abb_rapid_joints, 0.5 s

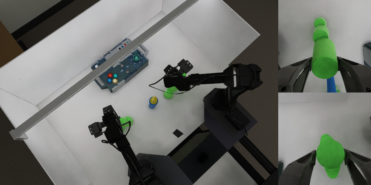R joints 44 4 22 -28 92 142, 256 -182 240, 2 -63 -78, -100 0 -2, 50. L joints -9 -12 30 0 71 -83, 282 254 237, 1 -1 -100, 96 -26 2, 50. Camera 120 227 1275, 19 -16 -97, -64 -77 0
T_ROB_R: MoveAbsJ [44.0,4.1,22.2,-28.2,92.4,141.6], vmax, fine, tool0;
T_ROB_R: g_MoveTo 50.3;
T_ROB_L: MoveAbsJ [-8.8,-12.2,29.9,0.0,71.3,-83.4], vmax, fine, tool0;
T_ROB_L: g_MoveTo 49.7;

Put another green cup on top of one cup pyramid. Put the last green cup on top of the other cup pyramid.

T_ROB_R: MoveAbsJ [43.9,5.3,22.8,-28.2,92.3,142.1], vmax, fine, tool0;
T_ROB_R: g_MoveTo 9.0;
T_ROB_L: MoveAbsJ [-8.8,-12.2,30.4,-0.1,71.2,-83.4], vmax, fine, tool0;
T_ROB_L: g_MoveTo 7.4;
